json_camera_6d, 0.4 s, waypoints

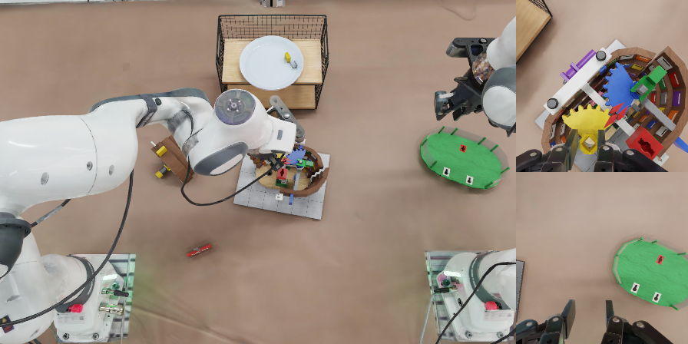R 455 -134 861, 3 32 95, 100 -2 -3, 34. L 32 -44 955, 21 18 96, 55 79 -27, 21. Camera 1065, -3 -32 -95
{"right": {"position": [0.455, -0.134, 0.861], "rotation": [-0.011, -0.948, 0.319, 0.999, -0.021, -0.029], "gripper": 0.034}, "left": {"position": [0.032, -0.044, 0.955], "rotation": [0.804, -0.591, -0.069, 0.555, 0.787, -0.271], "gripper": 0.021}}

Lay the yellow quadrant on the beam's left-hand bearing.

{"right": {"position": [0.455, -0.134, 0.861], "rotation": [-0.011, -0.948, 0.319, 0.999, -0.021, -0.029], "gripper": 0.034}, "left": {"position": [0.033, -0.043, 0.962], "rotation": [0.804, -0.591, -0.069, 0.555, 0.787, -0.272], "gripper": 0.000}}
